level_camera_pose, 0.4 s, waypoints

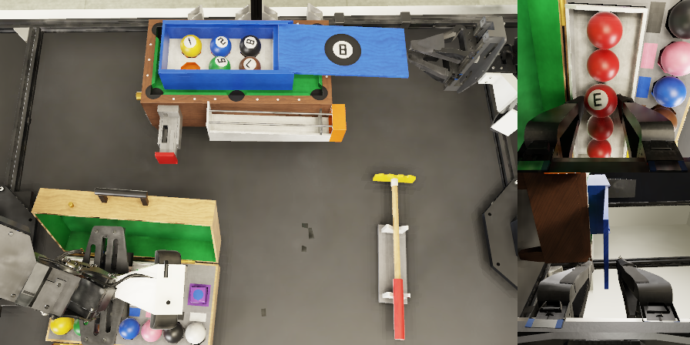R 233 630 407, -100 -5 1, 6 -100 1, 24. L -203 723 78, 7 99 14, -3 14 -99, 32. Camera 782, -1 95 33, 100 1 0
R558658352400495501506400501024 L449681270507599514497514401032

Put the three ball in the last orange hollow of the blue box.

R554657352400495500505400500024 L449669270507599514497514401000
